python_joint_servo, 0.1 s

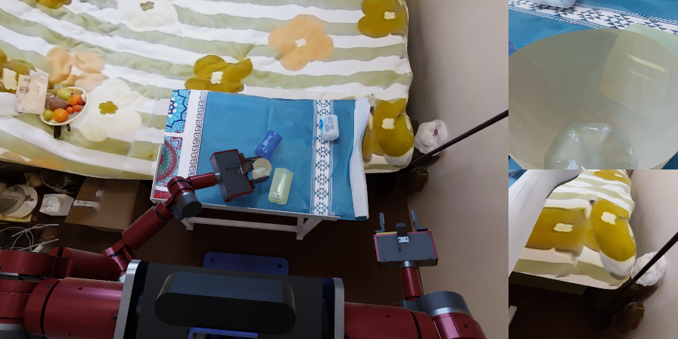R joints 53 -91 79 115 -49 -14 -155, 293 -441 126, 93 -1 -36, 11 -95 31, 78. L joints -89 -106 136 -90 -18 39 32, 423 -29 70, 39 -84 -39, -91 -42 1, 59. Camera 69 -25 1154, 31 1 -95, 8 -100 1
right.servo_j([0.921, -1.591, 1.373, 2.016, -0.862, -0.250, -2.699])
right.gripper.move(0.078)
left.servo_j([-1.549, -1.845, 2.379, -1.577, -0.315, 0.680, 0.555])
left.gripper.move(0.059)

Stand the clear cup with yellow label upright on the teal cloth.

left.servo_j([-1.549, -1.844, 2.379, -1.571, -0.320, 0.672, 0.561])
